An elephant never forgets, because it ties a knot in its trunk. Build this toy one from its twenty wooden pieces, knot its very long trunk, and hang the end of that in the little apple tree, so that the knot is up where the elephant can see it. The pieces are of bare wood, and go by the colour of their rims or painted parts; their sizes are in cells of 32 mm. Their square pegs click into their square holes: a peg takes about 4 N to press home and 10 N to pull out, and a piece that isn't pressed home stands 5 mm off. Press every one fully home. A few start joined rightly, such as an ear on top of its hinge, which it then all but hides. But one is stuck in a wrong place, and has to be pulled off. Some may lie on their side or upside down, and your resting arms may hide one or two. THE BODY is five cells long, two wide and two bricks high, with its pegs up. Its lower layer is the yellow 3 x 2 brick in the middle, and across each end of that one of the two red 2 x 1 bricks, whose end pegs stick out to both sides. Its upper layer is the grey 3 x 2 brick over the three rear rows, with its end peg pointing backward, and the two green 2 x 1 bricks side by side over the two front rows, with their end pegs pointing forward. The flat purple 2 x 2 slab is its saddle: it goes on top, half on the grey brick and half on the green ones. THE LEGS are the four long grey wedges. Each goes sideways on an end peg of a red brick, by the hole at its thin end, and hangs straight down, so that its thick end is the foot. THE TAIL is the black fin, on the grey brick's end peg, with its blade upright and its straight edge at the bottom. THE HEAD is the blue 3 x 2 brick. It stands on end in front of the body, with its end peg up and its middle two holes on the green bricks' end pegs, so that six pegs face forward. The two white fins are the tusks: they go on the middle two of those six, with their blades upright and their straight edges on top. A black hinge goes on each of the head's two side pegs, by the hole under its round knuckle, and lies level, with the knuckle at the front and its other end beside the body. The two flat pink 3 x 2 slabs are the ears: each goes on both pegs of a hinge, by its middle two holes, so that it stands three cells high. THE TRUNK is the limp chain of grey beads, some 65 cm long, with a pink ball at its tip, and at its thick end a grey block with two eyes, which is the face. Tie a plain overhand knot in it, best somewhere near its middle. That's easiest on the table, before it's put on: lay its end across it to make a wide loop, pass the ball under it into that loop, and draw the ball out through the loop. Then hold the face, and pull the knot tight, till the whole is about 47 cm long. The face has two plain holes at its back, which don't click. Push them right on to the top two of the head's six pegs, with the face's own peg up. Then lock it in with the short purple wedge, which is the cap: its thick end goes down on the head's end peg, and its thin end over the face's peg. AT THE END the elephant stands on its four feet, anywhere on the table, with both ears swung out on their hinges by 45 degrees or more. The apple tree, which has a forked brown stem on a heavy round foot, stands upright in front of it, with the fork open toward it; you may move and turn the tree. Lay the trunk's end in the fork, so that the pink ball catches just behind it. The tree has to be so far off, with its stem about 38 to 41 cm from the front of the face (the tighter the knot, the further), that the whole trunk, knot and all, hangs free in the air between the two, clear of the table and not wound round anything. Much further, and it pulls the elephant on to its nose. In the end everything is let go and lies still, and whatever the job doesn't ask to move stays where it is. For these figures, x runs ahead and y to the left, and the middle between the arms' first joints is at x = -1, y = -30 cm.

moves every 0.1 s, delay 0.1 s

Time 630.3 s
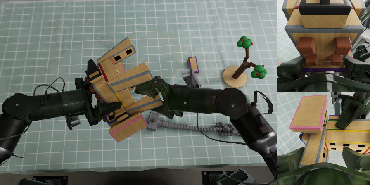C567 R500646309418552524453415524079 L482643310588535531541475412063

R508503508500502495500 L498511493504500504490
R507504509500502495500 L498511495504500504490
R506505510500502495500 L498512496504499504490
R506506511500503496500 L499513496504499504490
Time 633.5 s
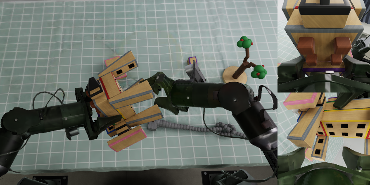C567 R503645312422557525447418522079 L482646303588535532540481410063

R502505500 L493510486499486488490
R501505500 L489510488500485489490
R501505500 L486512498506487497490
R501505500 L484514506510489505490
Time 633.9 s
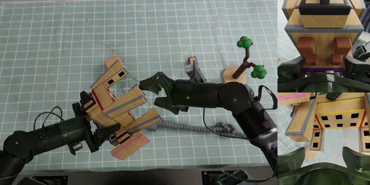C567 R503645312422557525447418522079 L480650298587526543549476416063

R502505500 L483513512514492511490
R502505500 L483512513517494515490
R501505500 L483512513518495518490
R501505500 L482512513518495519490
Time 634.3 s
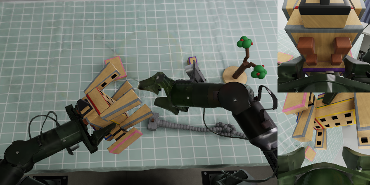C567 R503645312422557525447418523079 L475655300579529554558495419063

R501505500 L480511515518495519490
R501505500 L480509514519496520490
R501504500 L480508514519496520490
R501503500 L478506515519495520490
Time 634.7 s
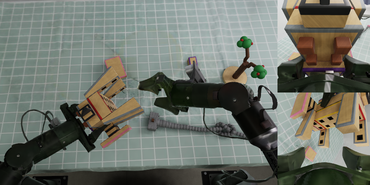C567 R503646312422558525447418523079 L471659303572533560558517421063

R498511512501498493500 L477505516519495520490
R494519524503496486500 L478503516519495519490
R494516524504496487500 L482501513515496515490
R493516527506496486511 L481499513515496515490
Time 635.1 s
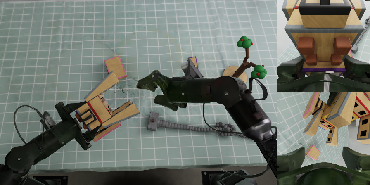C567 R502651316427565524439424521079 L466662306565536567554540426063

R491516530506495485511 L480498513515496516490
R492514527506496487506 L481497513515495515490
R492517528506495486500 L481497514515495516490
R490518530507495486500 L479496515516495517490
